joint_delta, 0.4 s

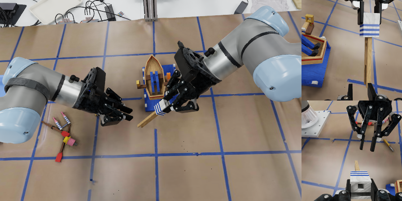R joints 93 -83 109 -99 -47 256, 430 -40 211, -26 66 -70, 97 22 -15, 31. L joints -85 -95 -122 -67 44 88, 425 81 160, -12 -73 -67, -95 -10 28, 27. Camera 226 -16 698, 41 4 -91, -2 -100 -5

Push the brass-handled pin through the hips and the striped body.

R537533394549430107470 L711526336694489574502
